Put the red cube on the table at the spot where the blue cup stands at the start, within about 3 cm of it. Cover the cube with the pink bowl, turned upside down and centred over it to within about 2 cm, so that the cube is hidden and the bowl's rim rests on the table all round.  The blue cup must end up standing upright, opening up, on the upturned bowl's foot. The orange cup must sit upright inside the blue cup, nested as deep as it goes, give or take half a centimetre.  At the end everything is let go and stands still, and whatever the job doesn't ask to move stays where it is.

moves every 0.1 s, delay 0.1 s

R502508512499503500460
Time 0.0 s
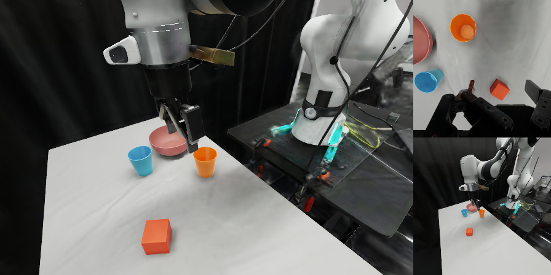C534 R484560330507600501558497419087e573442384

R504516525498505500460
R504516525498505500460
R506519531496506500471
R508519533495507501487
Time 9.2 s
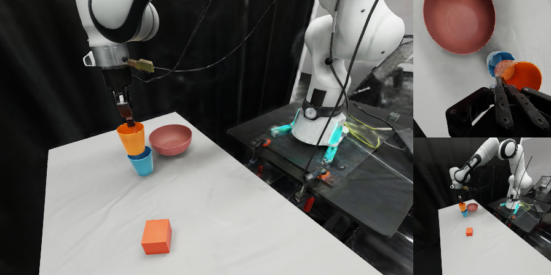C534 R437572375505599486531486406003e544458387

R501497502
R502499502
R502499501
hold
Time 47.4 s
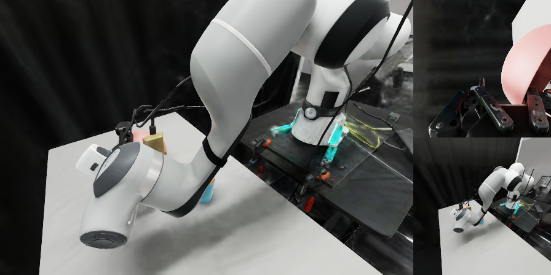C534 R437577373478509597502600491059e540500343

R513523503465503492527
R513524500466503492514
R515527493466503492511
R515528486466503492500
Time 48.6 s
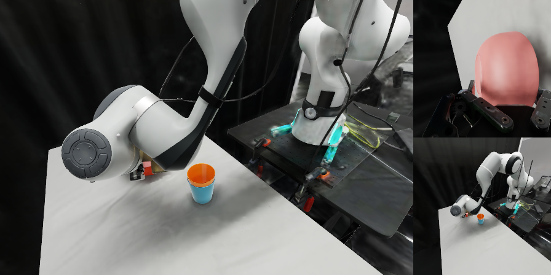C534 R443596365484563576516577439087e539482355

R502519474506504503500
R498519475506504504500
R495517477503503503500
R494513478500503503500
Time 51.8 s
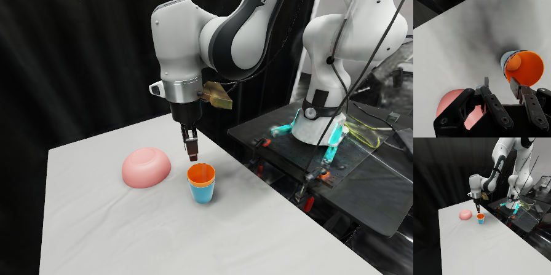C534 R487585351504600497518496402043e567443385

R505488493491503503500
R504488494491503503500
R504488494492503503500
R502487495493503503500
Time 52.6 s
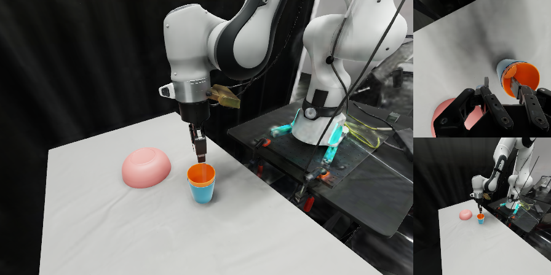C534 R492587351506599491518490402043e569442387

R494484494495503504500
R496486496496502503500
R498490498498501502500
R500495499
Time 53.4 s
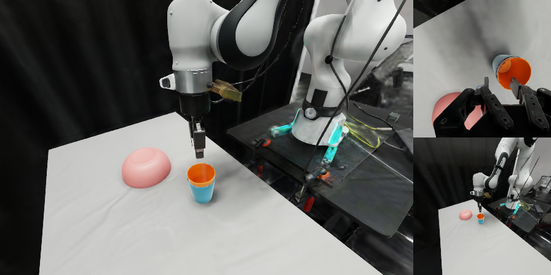C534 R491582350502599486516486402043e572441388

R498503499
R498503499
R498503499
R498503499
R498503499
R498503499
R498513498
R499523496
R499533495
R500539493
R501539493
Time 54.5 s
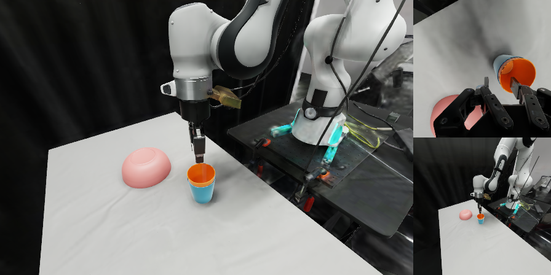C534 R491588349501599487515487402043e569443387

R500537493
R499524494499499499460
R497513494499499500460
R495503495499499500460
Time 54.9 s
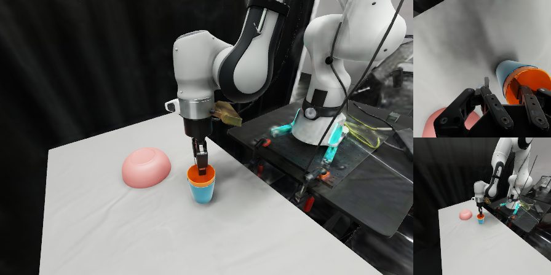C534 R492598349502599487515487402034e561446384

R495499495499499500474
R496498496500499500490
R497498497500500500495
R498499497500500499495
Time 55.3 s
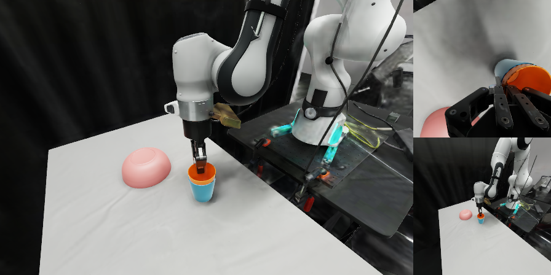C534 R491599348502599486515486402005e560447383

R499499498500500499495
hold
hold
hold
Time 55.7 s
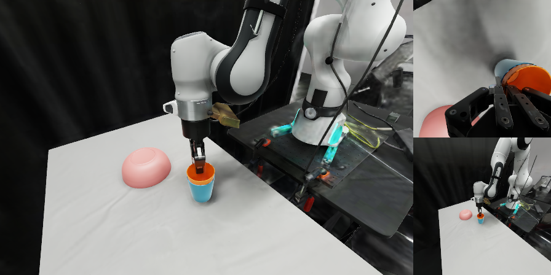C534 R491598348502599486515486402005e560447383

hold
R500485502
R499470504
R487453514
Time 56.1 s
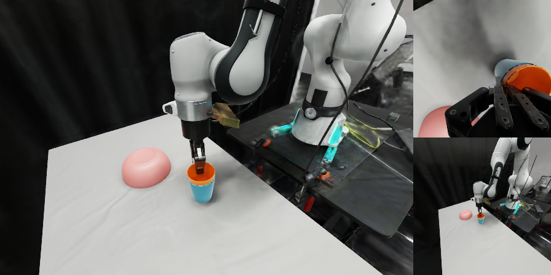C534 R491598347503599486516486402005e561447383

R476440523
R468446531
R464459535
R462474537502498502495
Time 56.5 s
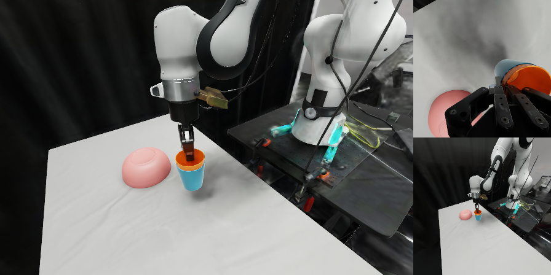C534 R482584351503599484514484402005e565444387

R472487530503498501495
R470492529503498501495
R466495529503498500495
R459496531503498500495
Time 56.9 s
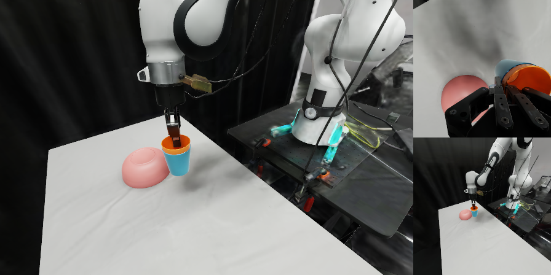C534 R473579357502599483514483403005e564444389

R465498528504498500495
R463498529504499500495
R462497530504499500495
R458495532504499500495
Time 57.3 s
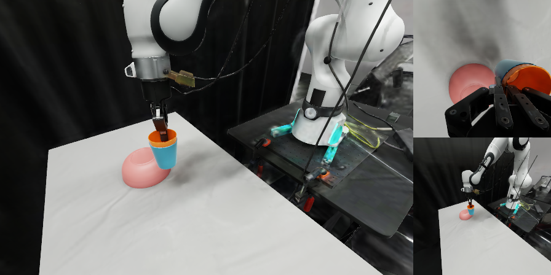C534 R463578363502599483514483402005e559447389

R465496529504498500495
R465497530504498500495
R466498529504498500495
R467498529504499500495
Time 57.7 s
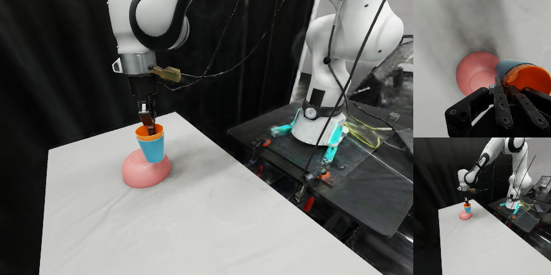C534 R454576368502599483515483403005e554450389

R470498528504499500495
R474499526504499500495
R480503523504499500495
R485506520504499500495
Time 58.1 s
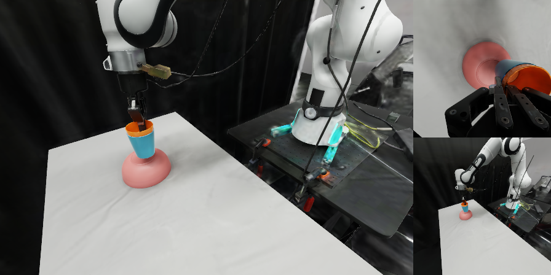C534 R446576372502599483514483403005e549453390

R489508519503499500495
R491508518503499500495
R491507517503499500495
R490506517503499500495
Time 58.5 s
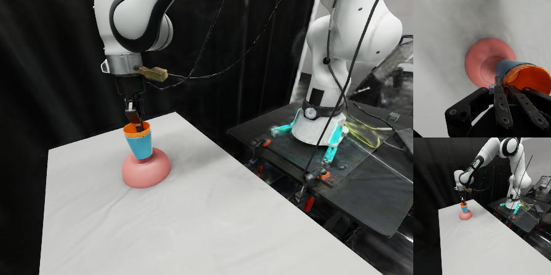C534 R444578374502599484515483402005e546455390

R490506516503499500495
R492504515503499500495
R495502514503499500495
R496500514
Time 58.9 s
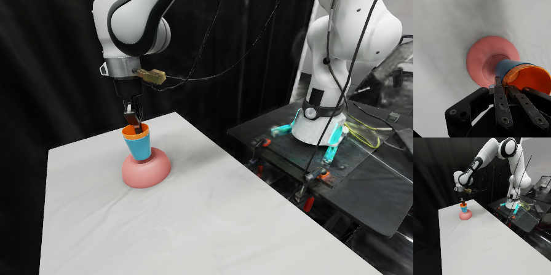C534 R442580374502599484515484402005e544457390

R497499513
R498498513
R498498514
R498499513
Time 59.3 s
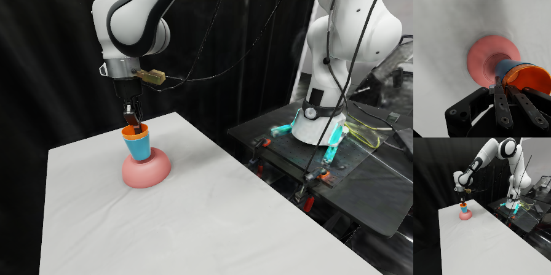C534 R441580376502599485515484402005e544457390

R499499509
R500500504
hold
R501500498
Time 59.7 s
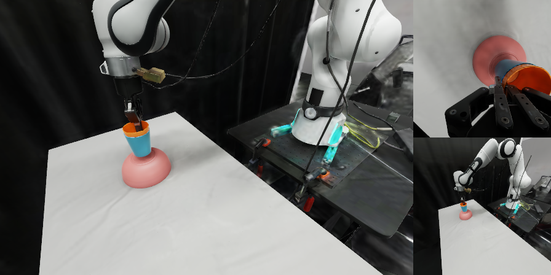C534 R441580378502599486516486402005e544457391

R500500497
R500500497
hold
hold
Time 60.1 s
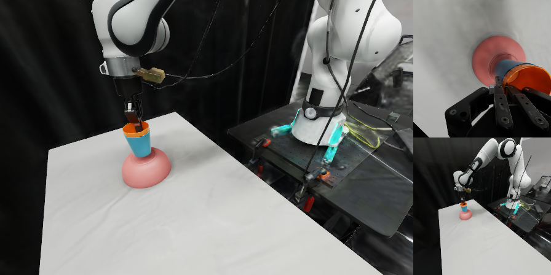C534 R441580378503599486516486402005e544457391

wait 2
R500502500
R500504500
R500506500
R500508500
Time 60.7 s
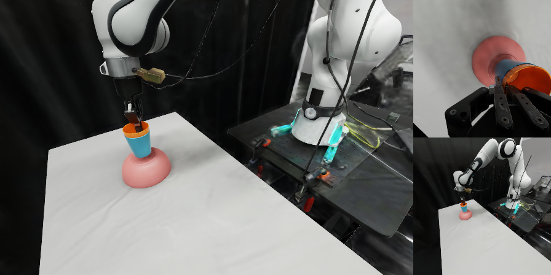C534 R441580378503599486516486402005e544457391

R499509500
R498509500
R497507500500500501537
R497504500500500502537
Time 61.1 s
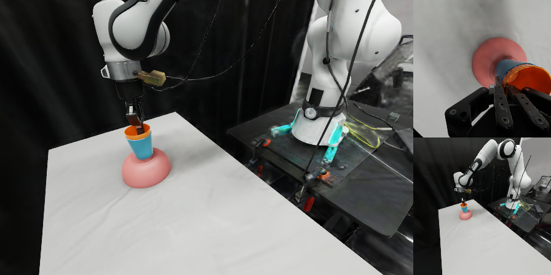C534 R442582378504599486516486402005e543458391

R496502500500500502537
R497502500500500502524
R498502500500500502512
R498502500
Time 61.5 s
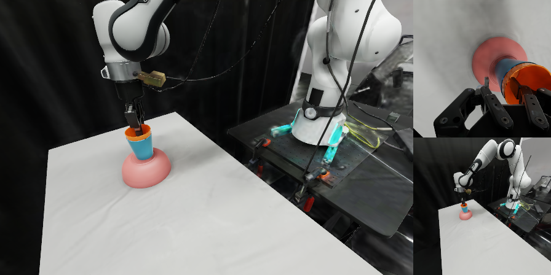C534 R442583378503599487516486402042e543458391

R499502500
R501502500
R502502500
R502501500
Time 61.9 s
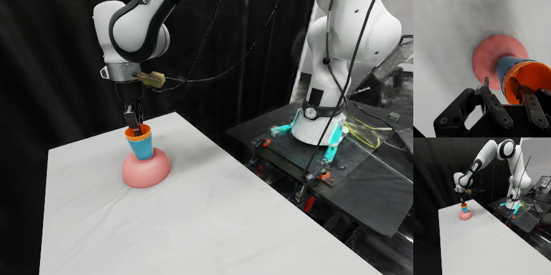C534 R441583378502599487516487402042e542458391

R502500500
R502500500
R502488502
R501477503
R501459506
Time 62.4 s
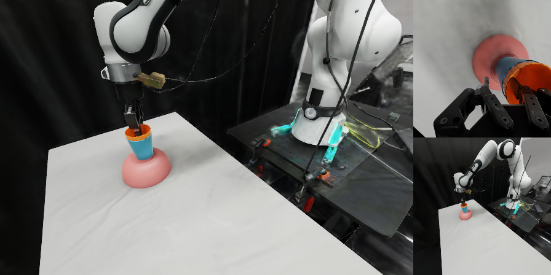C534 R441583378502599487516487402042e543458391

R501442508
R503431510500500499540
R503426511500501498540
R504436511500501498540
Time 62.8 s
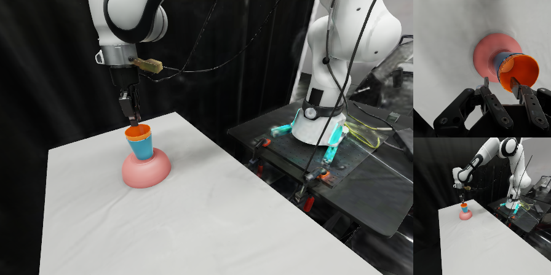C534 R440570379501599486517486402049e547454392

R504447509500501498532
R504467507501501499520
R503482505501501499507
R503491503
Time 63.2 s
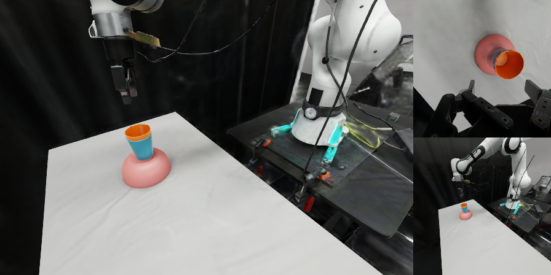C534 R440556381501599485516485402087e552450393

R504494503
R504494503
R504494503
R503493502
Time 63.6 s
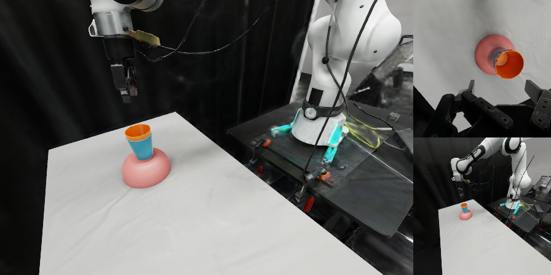C534 R440556381501599486516486402087e552450393

R502493501
R501494499
R501496499
R501499498
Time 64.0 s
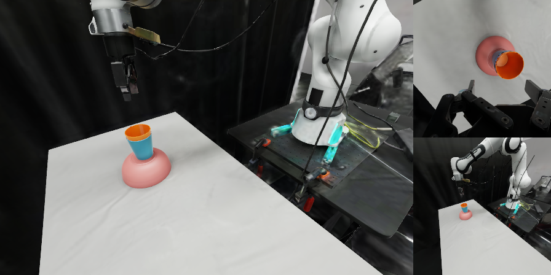C534 R440554382502599486515486402087e553450393

hold
hold
hold
hold
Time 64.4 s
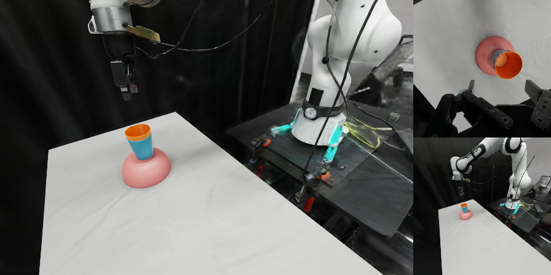C534 R441554382502599486515486402087e553450393

hold
hold
hold
hold
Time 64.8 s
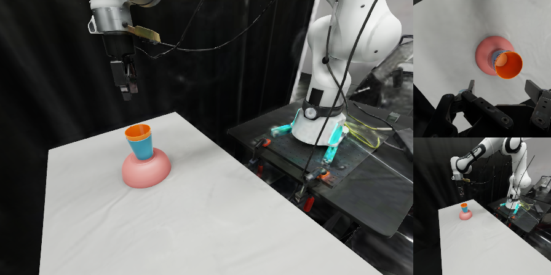C534 R441554382502599486515486402087e553450393

hold
hold
hold
hold
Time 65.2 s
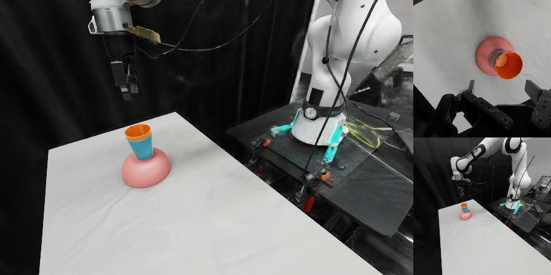C534 R441554382502599486515486402087e553450393

hold
hold
hold
hold
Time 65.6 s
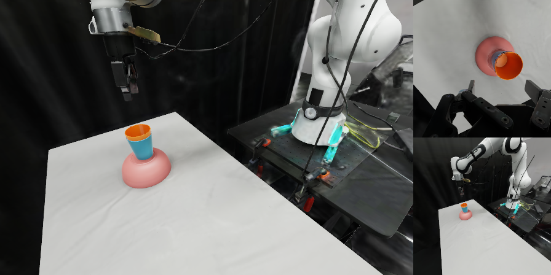C534 R441554382502599486515486402087e553450393

done
